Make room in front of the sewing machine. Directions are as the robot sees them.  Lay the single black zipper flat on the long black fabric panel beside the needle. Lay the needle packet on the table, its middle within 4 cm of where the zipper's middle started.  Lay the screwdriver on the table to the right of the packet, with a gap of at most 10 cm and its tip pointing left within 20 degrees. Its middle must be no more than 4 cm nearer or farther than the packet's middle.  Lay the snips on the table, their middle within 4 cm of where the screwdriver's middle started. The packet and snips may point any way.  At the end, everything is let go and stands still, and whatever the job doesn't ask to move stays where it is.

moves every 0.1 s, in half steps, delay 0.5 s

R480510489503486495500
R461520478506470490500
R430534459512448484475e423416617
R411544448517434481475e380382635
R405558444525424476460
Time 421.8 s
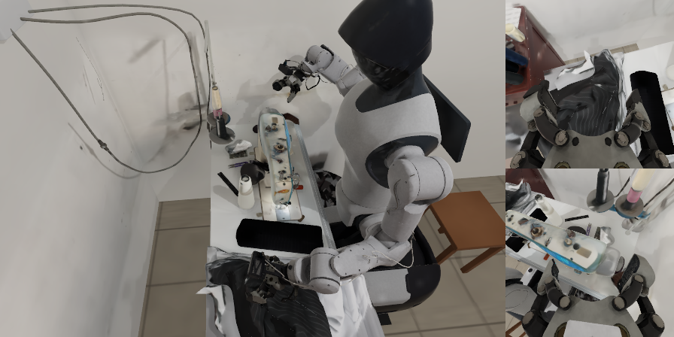C549 R523696530429559461454504589121e630694532 L491722331420559513518502598121e604717355

R403556444527424478466
R407556435536434481463
R446536461528464490478
R486514487513488496489
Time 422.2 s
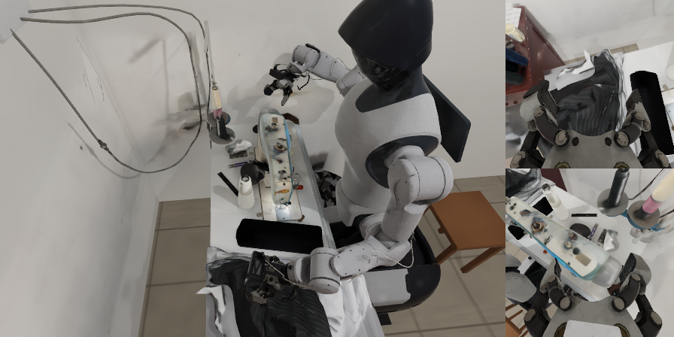C549 R511702523450567446429503570099e615681545 L491722331420559513518502598121e604717355

R499502502
hold
hold
hold
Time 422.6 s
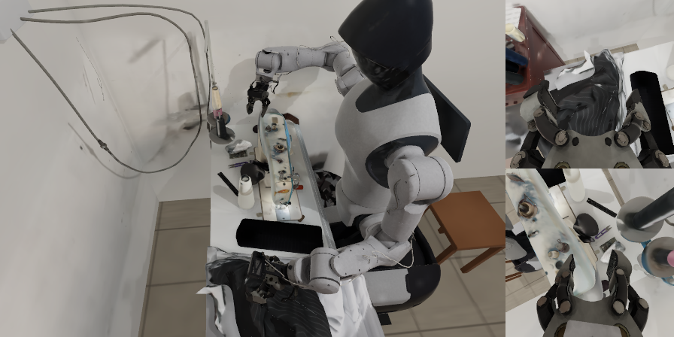C549 R495712512482582445406503535054e587658559 L491722331420559513518502598121e604717355

hold
R481514485508488500500
R481514485508488498500
R496510499503488495500
R483516492503476495500e392304426
R472540460513444496500e324288377
R473568447531418493500e284318338
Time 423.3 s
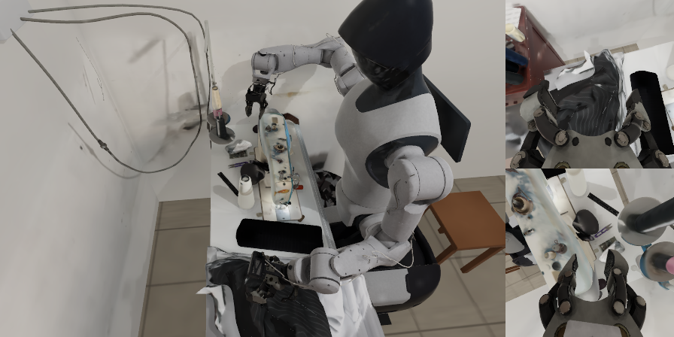C549 R493713511482582446406502533052e582652559 L491722331420559513518502598121e604717355

R485600425543404496500e286376321
R497628393549396499500e298434312
R497644378551406502500e326486318
R492638390541432507500
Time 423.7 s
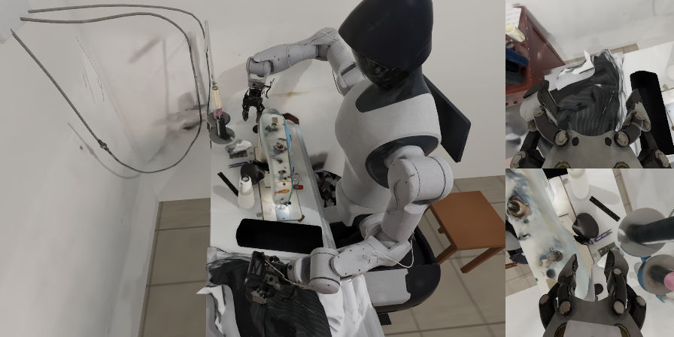C549 R490716505488582445403502524052e569639552 L491722331420559513518502598121e604717355

R466622431536450517500
R447616451533456522500
R433612461534456524500
R428610464534454524500
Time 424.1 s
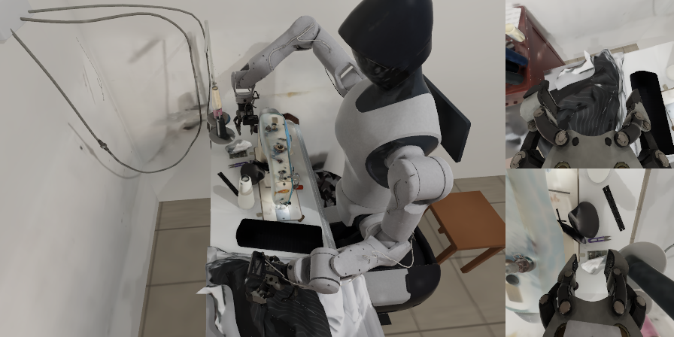C549 R485734491507595468404498472052e542625530 L491722331420559513518502598121e604717355

R424600467534456524500
R427592469533460522500
R448568477525472516500
R469546480515482510500
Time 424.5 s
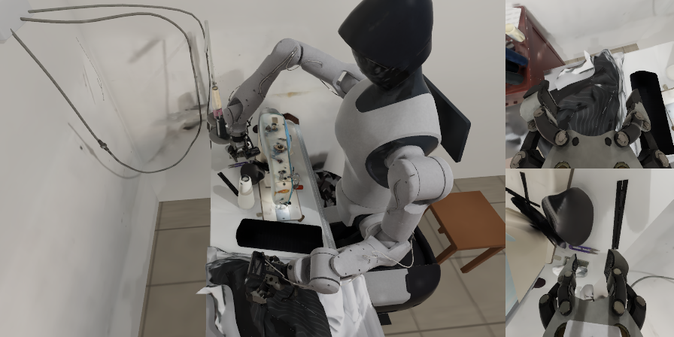C549 R474756481498600494419495442052e526636506 L491722331420559513518502598121e604717355

R485522492508490506500
R496510495e501508481
Re501500487
hold
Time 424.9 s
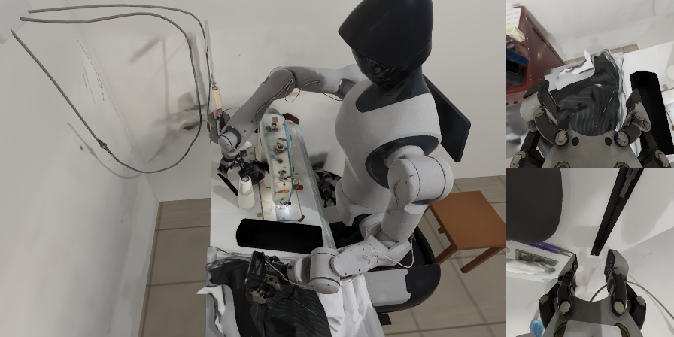C549 R459773477481597512437498422052e521651490 L491722331420559513518502598121e604717355

hold
hold
R499502498
R499506498
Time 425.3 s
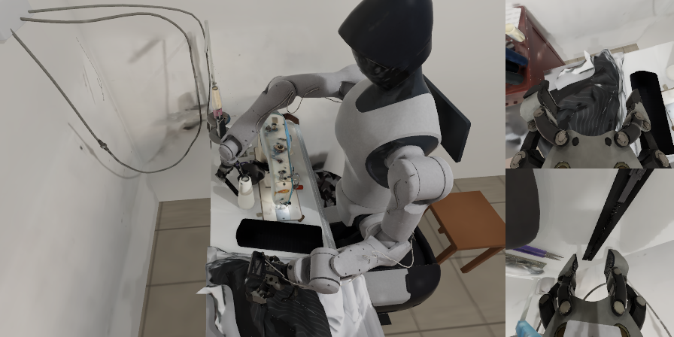C549 R457775476478596515440499420052e522656485 L491722331420559513518502598121e604717355

R499510498
R502512499
R502510499
R502510501
R502512501
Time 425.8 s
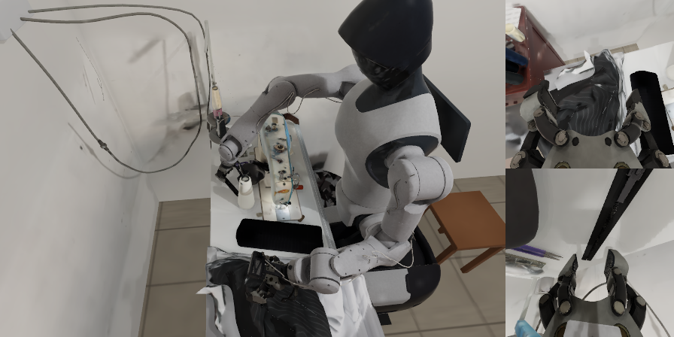C549 R456775475478596515441499420052e522657484 L491722331420559513518502598121e604717355

R502512501e502508485
R504512501e501508483
R500500500
R500500500
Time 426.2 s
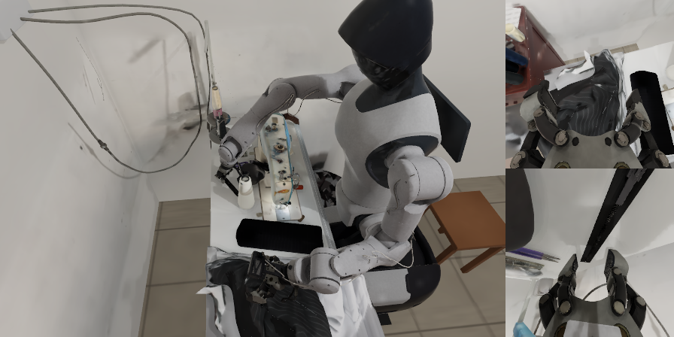C549 R456777475478596515441499420052e522658483 L491722331420559513518502598121e604717355

hold
hold
R502502501500500500460
R502502501500500500460
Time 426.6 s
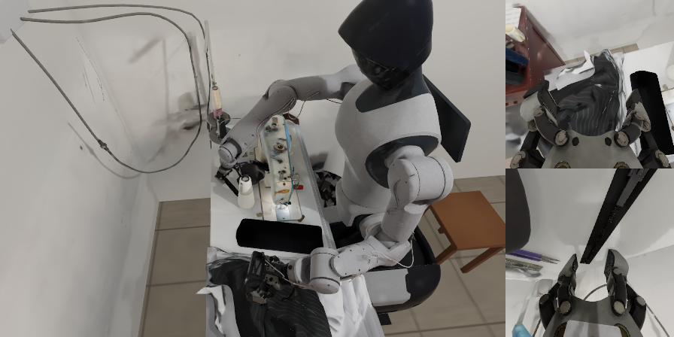C549 R456778475478596515441499419052e522659482 L491722331420559513518502598121e604717355

R502502501500500500461
R504504501500500500478
R508506500499500498486
R504504501
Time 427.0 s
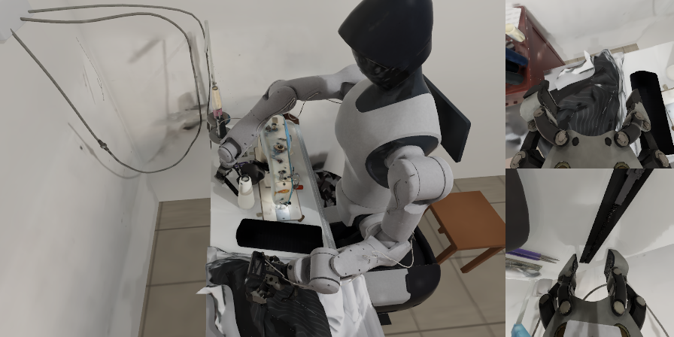C549 R456777475478596515441499419039e522659481 L491722331420559513518502598121e604717355

R504504501
R502502501
R502502501
R502502501
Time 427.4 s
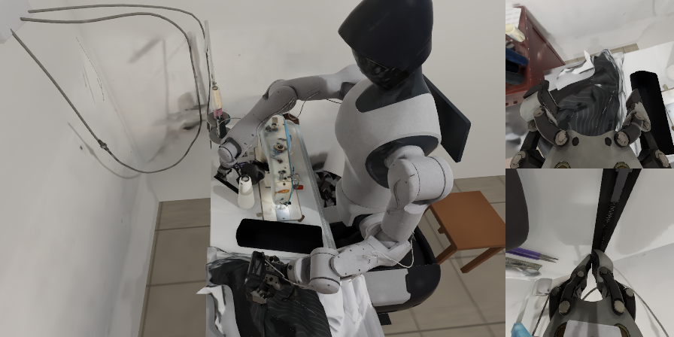C549 R455777475477596515441498419000e522659481 L491722331420559513518502598121e604717355

hold
R502498501
R502494501
R502490501
R498488501
R489486499504506507540
R483488499510512514540
R486490494510512514537
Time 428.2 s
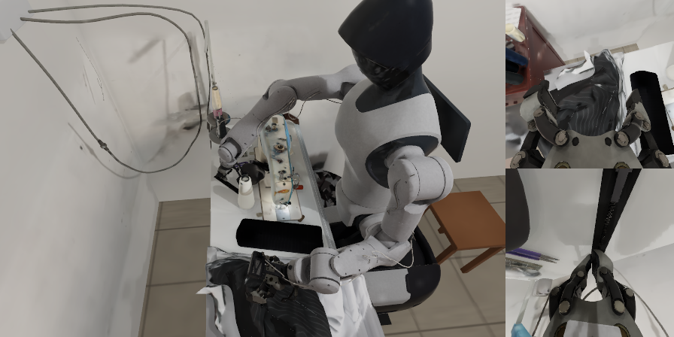C549 R456777475478596515441499419000e522658482 L491722331420559513518502598121e604717355

R489494489510510512518
R494496493506506507506
R493496491e502498485
R493494498e501496487
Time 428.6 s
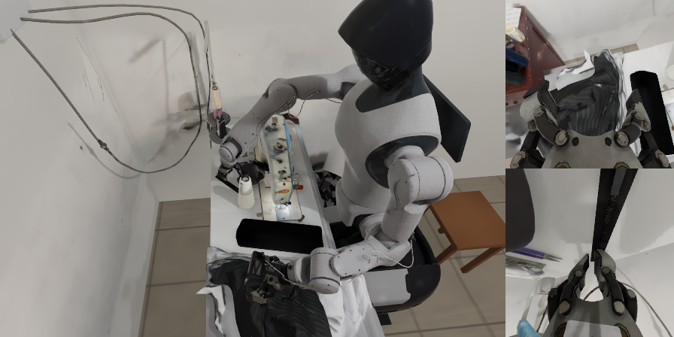C549 R455776476475595519437499422029e522658481 L491722331420559513518502598121e604717355

R491492496
R491492496
R491492496
R493492498
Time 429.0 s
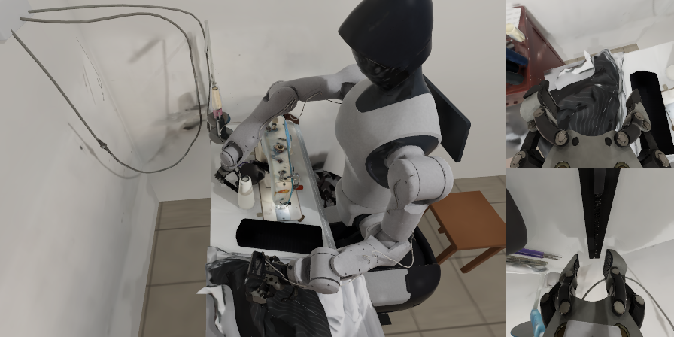C549 R455776475473593524433500426046e522658479 L491722331420559513518502598121e604717355

R496496499
hold
hold
hold
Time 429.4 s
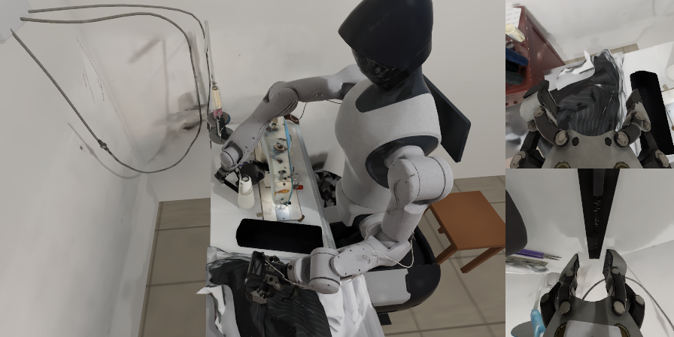C549 R454776475472593525433499425046e522658478 L491722331420559513518502598121e604717355

hold
R502504499
R502506499500498500500
R502508499
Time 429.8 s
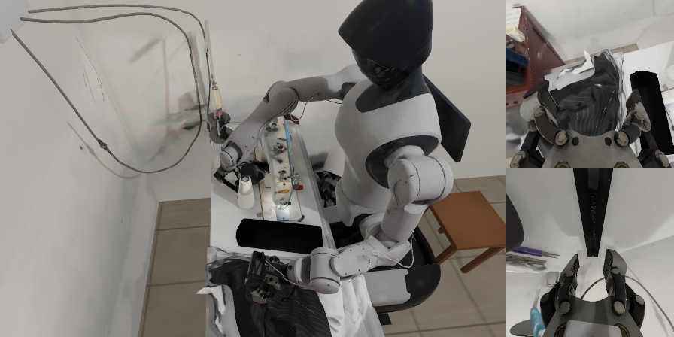C549 R454775475471593525434499425046e522658478 L491722331420559513518502598121e604717355

R500508500
R500508500
R501508502
R501508502
R501508502
R500508500
R500508500
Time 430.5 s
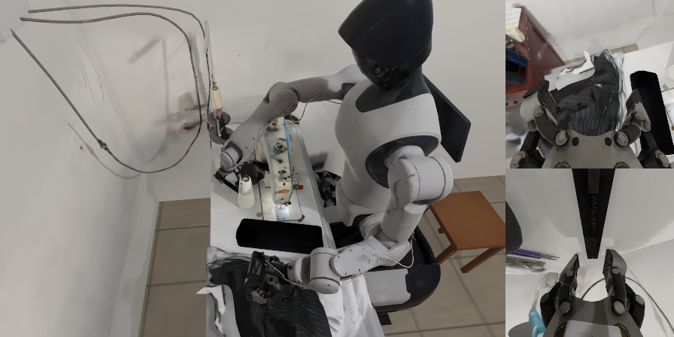C549 R454777475471593524434499425046e523659477 L491722331420559513518502598121e604717355

R500500500500500500500
R500500500
hold
hold
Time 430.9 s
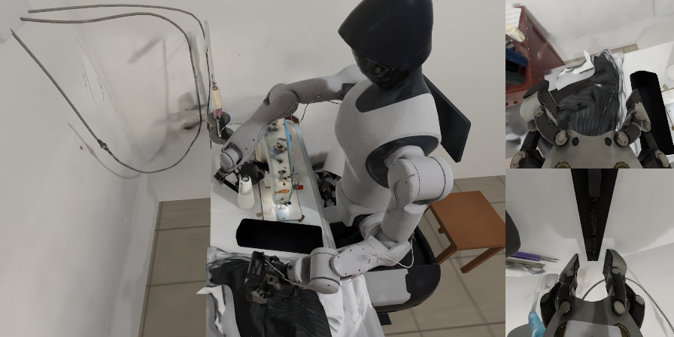C549 R454778475471593524434498425047e523660476 L491722331420559513518502598121e604717355

R502502501500500500460
R502500501500500500460
R502500499500500500466
R500498500500500500479
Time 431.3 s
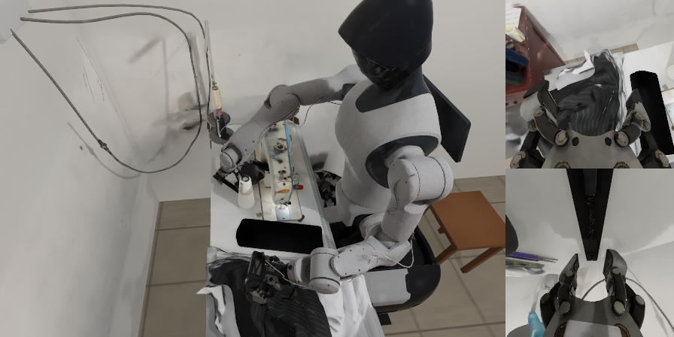C549 R453777475471593524434498425047e523660473 L491722331420559513518502598121e604717355

R500498500500500500479
R500500500500500500479
R509480502495500497490
R518462503492502494490
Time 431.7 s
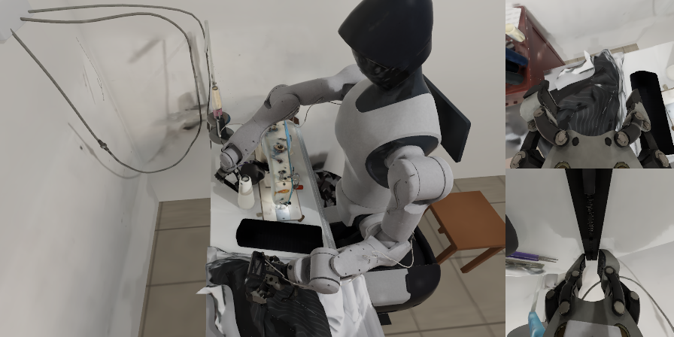C549 R453778475471593524434498425022e523660474 L491722331420559513518502598121e604717355

R532438512484504488490
R546430514477504484490
R558412527471504477490
R563402532466504474490
R561398539464504475490
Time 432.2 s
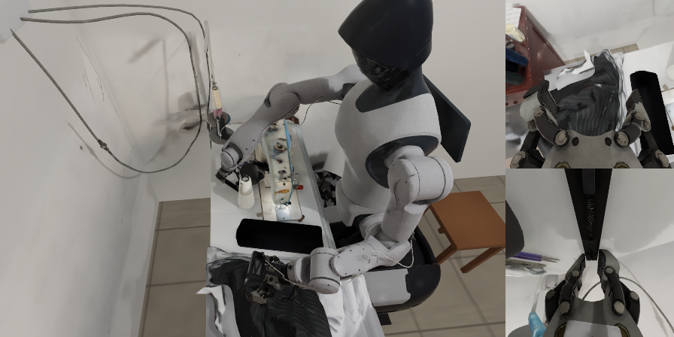C549 R456775475473594521434498425022e523654476 L491722331420559513518502598121e604717355

R558402544464504475490
R559400546466502474490e534438599
R557398546466500474490e537450596
R558394536466500474490
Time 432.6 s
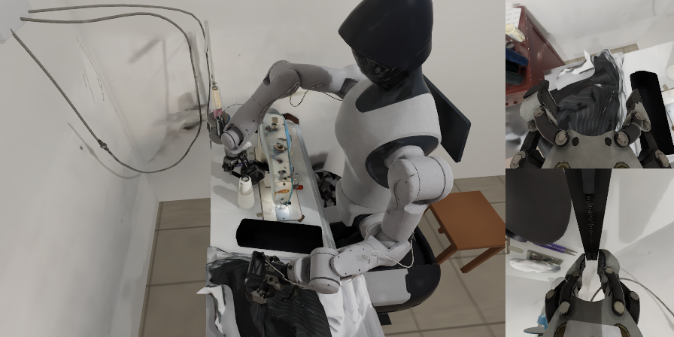C549 R469760477490599501432494427022e524636485 L491722331420559513518502598121e604717355

R558394536471498477490
R564394521479496483490
R569394510482496488490
R579402484487496491490e570430536
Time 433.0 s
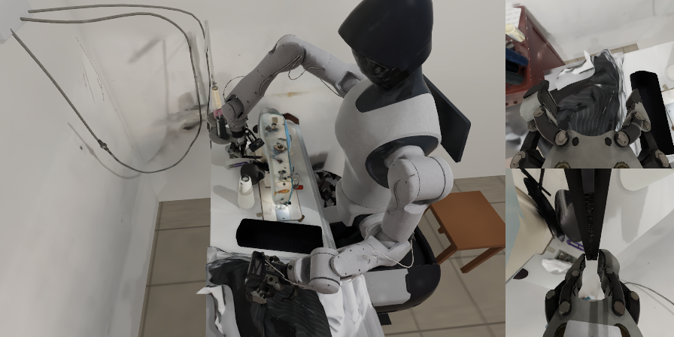C549 R482740484511597477431490428022e529621501 L491722331420559513518502598121e604717355

R586410472492498494490e577432528
R594428449492498492490
R597442439493500491490
R600464428497500490490
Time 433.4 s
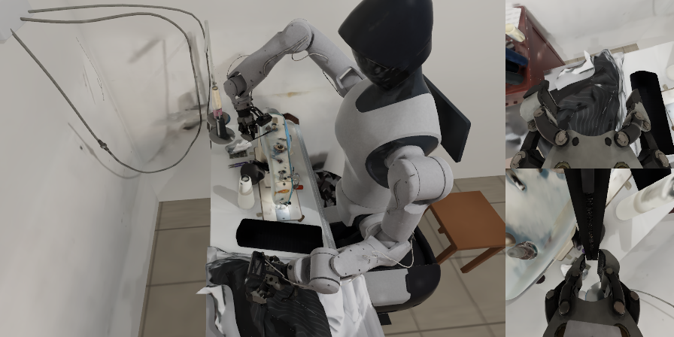C549 R496720488526589461432488428022e539610511 L491722331420559513518502598121e604717355

R601474422497500490490
R598488412497498488490e532480503
R593498410497496488490e515490500
R588506400493494490490
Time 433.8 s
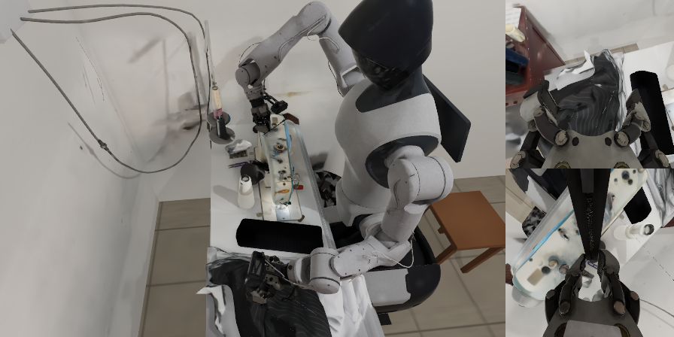C549 R515705479532585457431489429022e551598515 L491722331420559513518502598121e604717355

R586514401495492489490
R582528398497492488490
R575536398498492486490
R569546398496492487490e428542452
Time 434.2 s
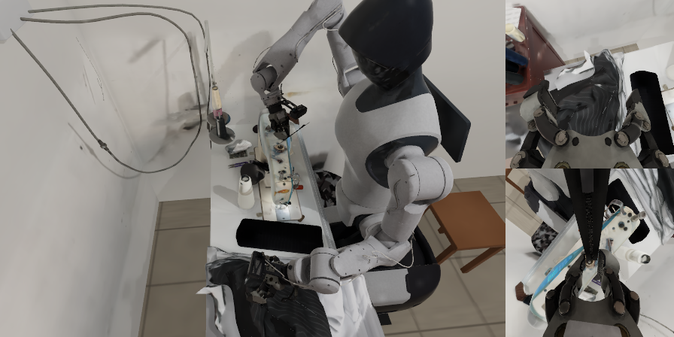C549 R534703462538581455430493429022e557593512 L491722331420559513518502598121e604717355

R563554397494494487490e421558454
R550562397497496488490
R540572399500496492490
R524584406510490506490
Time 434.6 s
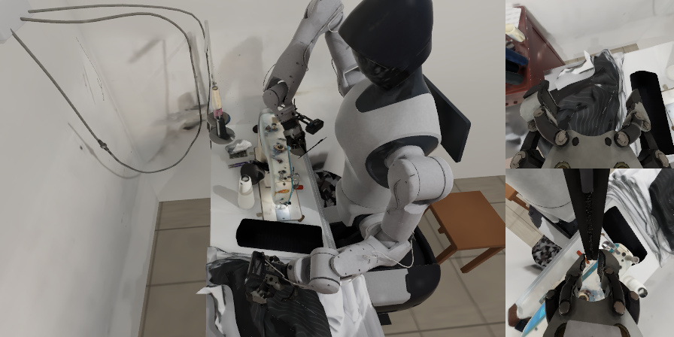C549 R548706441545576453431495428022e551595504 L491722331420559513518502598121e604717355

R509594414519484517490e467560383
R484598430531472537490e492548376
R468598445538466547490
R451596460537464556490
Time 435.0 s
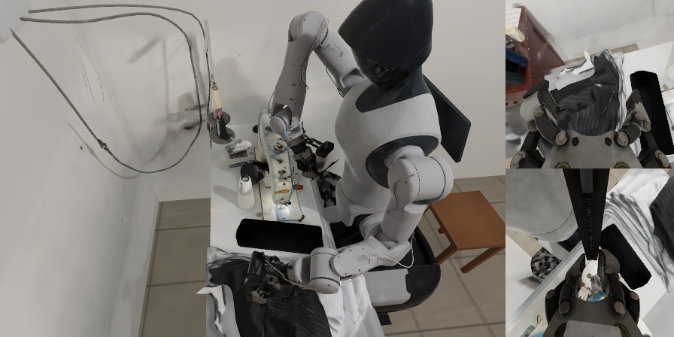C549 R557718420550572451432498427022e539605490 L491722331420559513518502598121e604717355

R443600474534462561490e519560397
R436602487528460563490e499586430
R439600484521462559490
R442598487518466557490
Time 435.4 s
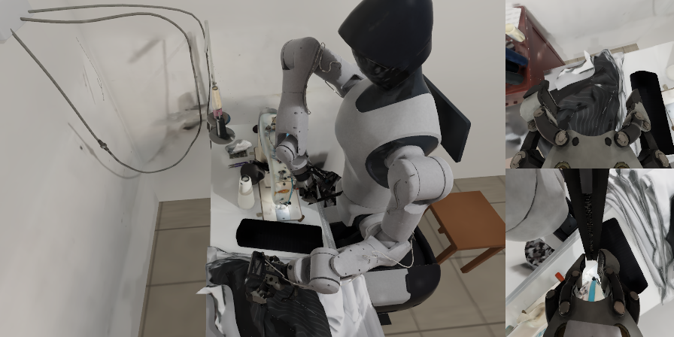C549 R553738407537590476444500417022e534616467 L491722331420559513518502598121e604717355

R451598489513468554490e475652492
R475578492508478535490e485622500
R491560498503488520490
R490534501501494510490
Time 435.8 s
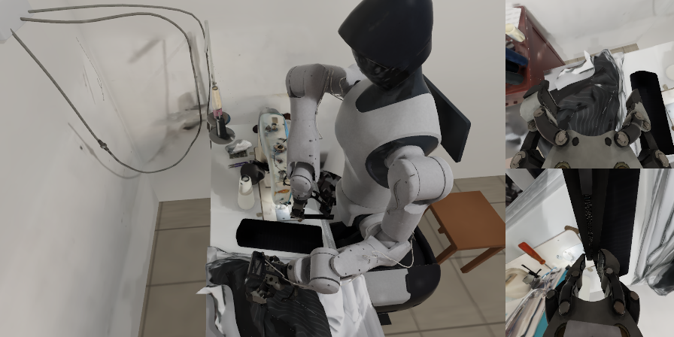C549 R536758404493600501469499405022e536630450 L491722331420559513518502598121e604717355

R499522502
R499510498e496518507
Re496514507
hold
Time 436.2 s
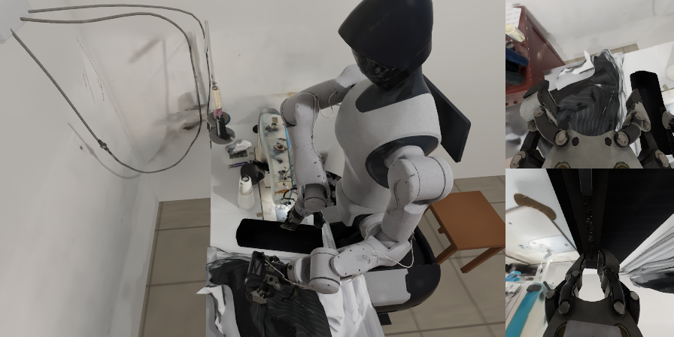C549 R527772402463593503487499401022e534651447 L491722331420559513518502598121e604717355

hold
hold
hold
hold
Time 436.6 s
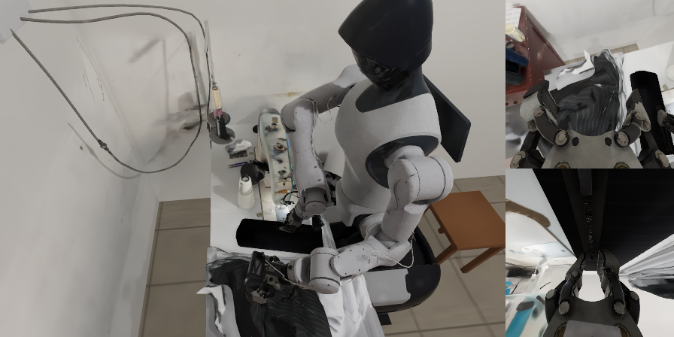C549 R528775402462593503488499401022e534655447 L491722331420559513518502598121e604717355

hold
hold
R500498500500500500516
R500498500500500500516
R501498502500500500514
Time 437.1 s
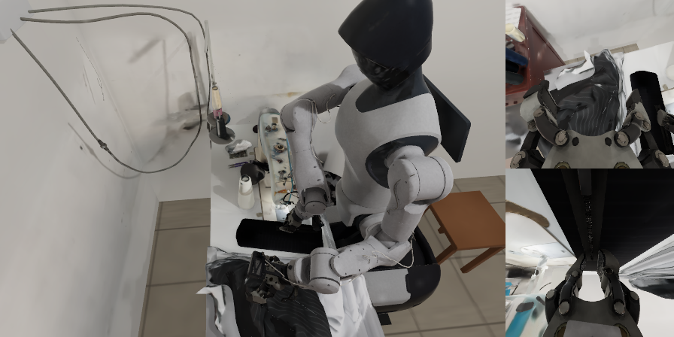C549 R527775402462593503488499401022e534656448 L491722331420559513518502598121e604717355

hold
R514482504497498497500
R525468508494496493500
R558468529492498488500e475478542
R589476550493498481500e472484549
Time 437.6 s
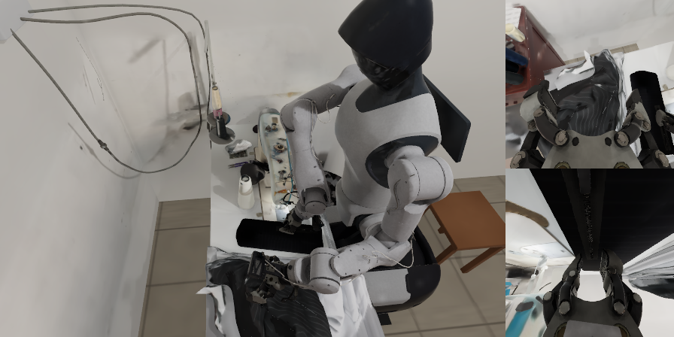C549 R527775402462593503488499401036e533655448 L491722331420559513518502598121e604717355

R582494585500496485505
R550504611508494498505
R524508614509492504505
R515504606505492503500
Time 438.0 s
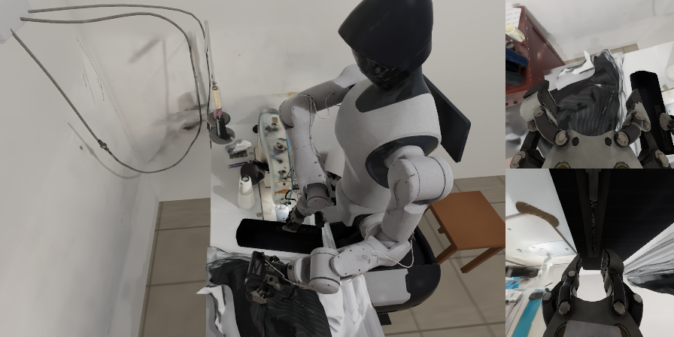C549 R533770405466594499489495401037e531652452 L491722331420559513518502598121e604717355

R506502602504490505500
R503500607504490505500
R503500605504488505500
R498498604504488505500
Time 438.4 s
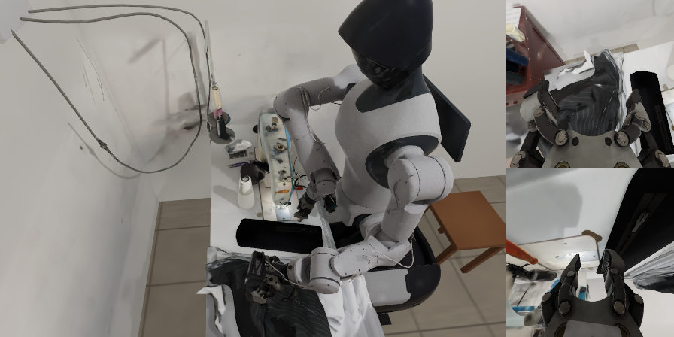C549 R545770423470596500493498400042e527650460 L491722331420559513518502598121e604717355

R498498590504490505500
R499498577502492506500
R501498554501494504500
R501498539
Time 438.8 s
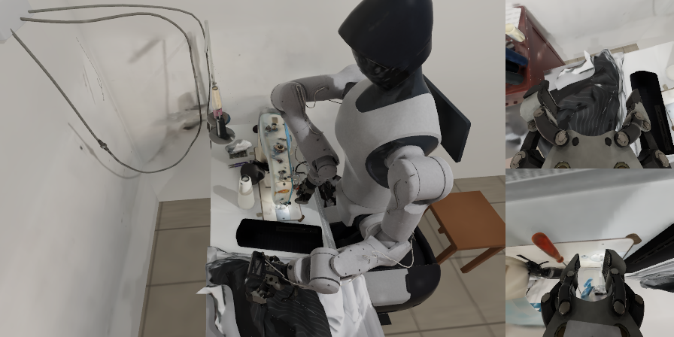C549 R546771442467594498501498400043e525648466 L491722331420559513518502598121e604717355

R499498517
R498500507
hold
hold
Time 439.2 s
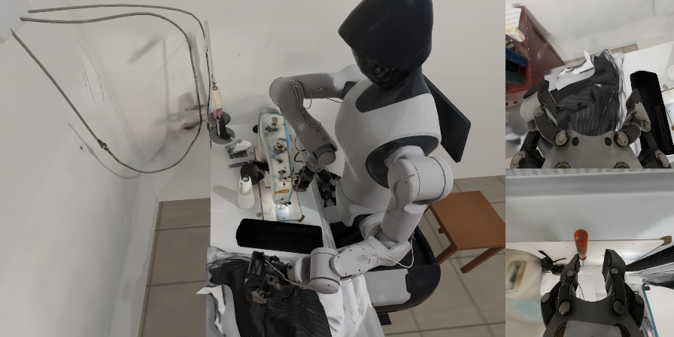C549 R545770457463593496508499400043e524647470 L491722331420559513518502598121e604717355

R498510501498496501500
R493520498498494499500
R498528501
R500528500
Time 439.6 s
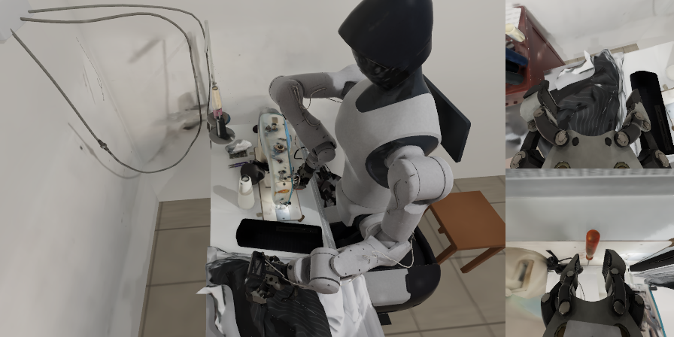C549 R545770459463593496508499400043e523648471 L491722331420559513518502598121e604717355

R504524501
R502516499
R502510499500500500460
R502506499500500500460
R502504499500500500470
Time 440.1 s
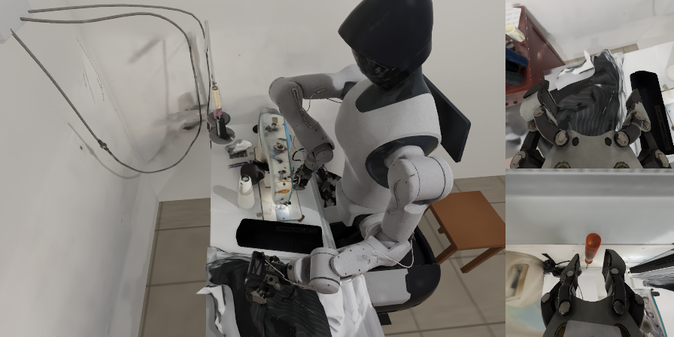C549 R544774458464593494511498401043e523650471 L491722331420559513518502598121e604717355

R502502499500500500477
R502502499500500500477
R502502499500500500477
hold
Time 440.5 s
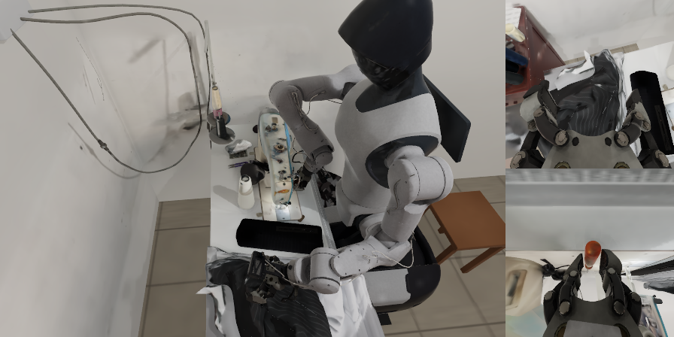C549 R544776458463593494510498401024e523652470 L491722331420559513518502598121e604717355

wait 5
R514494504502492499490
R523486508504486499490
R539488512506472498490
R543494511504462501490
R546500510504458501490e506524486
R545502506504458499490e503526497
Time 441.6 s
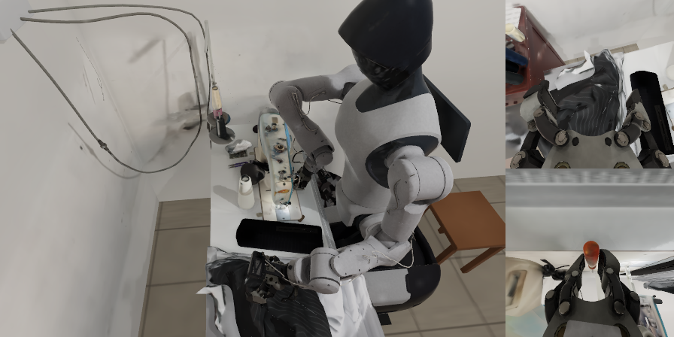C549 R545776458463593494512498401024e524652469 L491722331420559513518502598121e604717355

R540502503502460499490
R534500501502460499490
R529500494501458498490e501508502
R524500491501458498490e494504516
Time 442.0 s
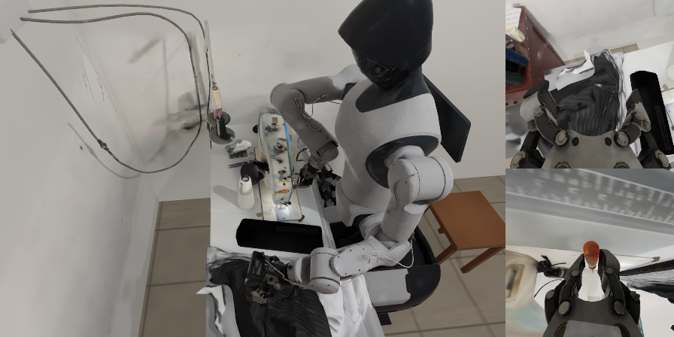C549 R552774460464593488536501407024e525654465 L491722331420559513518502598121e604717355

R519502493499462498490
R516500489499462498490
R506500484500458500490e501482496
R501498481500456500490e497476503
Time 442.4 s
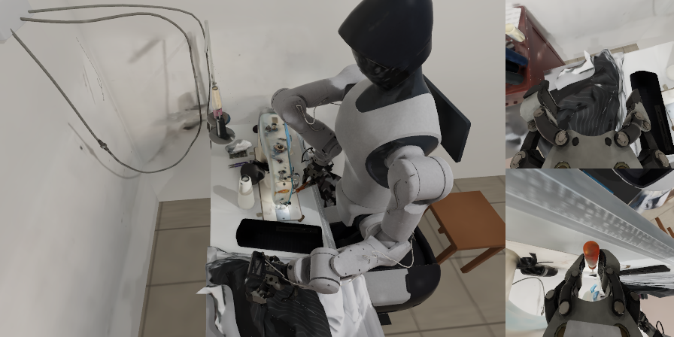C549 R558774458470593478562502422024e526656463 L491722331420559513518502598121e604717355

R490498480500462500490
R487498475500458500490
R485500475500464500490e505470488
R484502480501472502490e496478509
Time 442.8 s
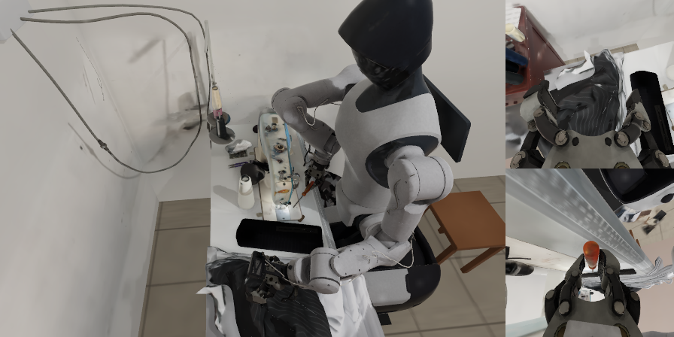C549 R562775455480593469583499444024e527654461 L491722331420559513518502598121e604717355

R486506487499488502490
R493512496
R498510501e489510526
R501504502e489506526
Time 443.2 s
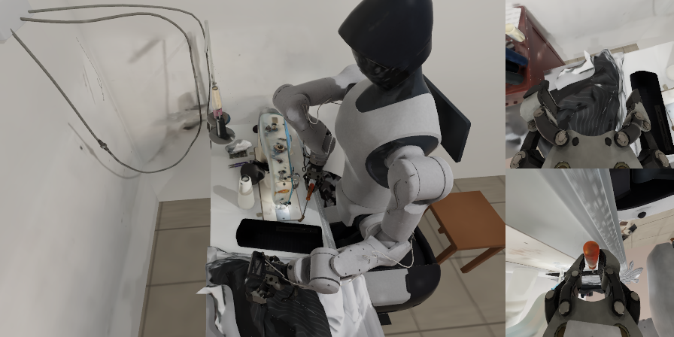C549 R562775451491593465595498469024e527650459 L491722331420559513518502598121e604717355

hold
hold
hold
hold
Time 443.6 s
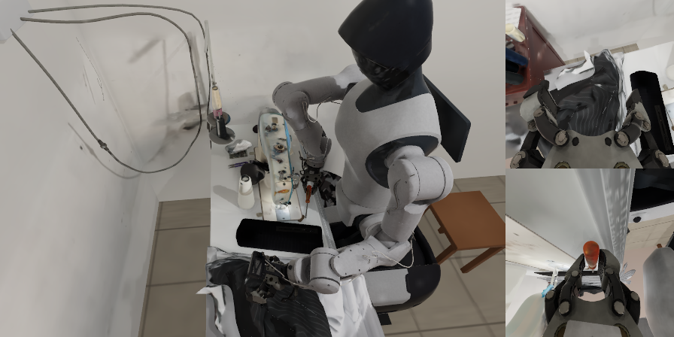C549 R560776449492593464597499475024e527649461 L491722331420559513518502598121e604717355

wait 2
R501500498500500500515
R501500498500500500515
R500498500500500500513e490500530
Re487500537
R498478501503506497500
R502460501507506496500
